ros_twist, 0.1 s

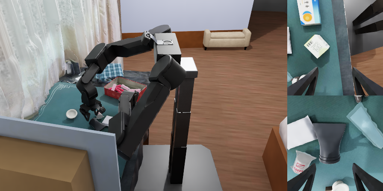R 518 29 75, 3 1 -100, 61 79 2, 65. L 283 90 117, -8 -25 -96, -95 31 -1, 61. Base. Camera 240 1222 1035, -1 -83 -56, -100 2 0

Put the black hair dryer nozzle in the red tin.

right_twist: {linear: {x: -0.007, y: -0.009, z: -0.065}, angular: {x: -0.02, y: -0.02, z: -0.03}}
right_gripper: {position: 0.065}
left_twist: {linear: {x: 0.000, y: 0.000, z: 0.000}, angular: {x: 0.00, y: 0.00, z: 0.00}}
left_gripper: {position: 0.062}
cmd_vel: {linear: {x: 0.000, y: 0.000}, angular: {z: 0.00}}
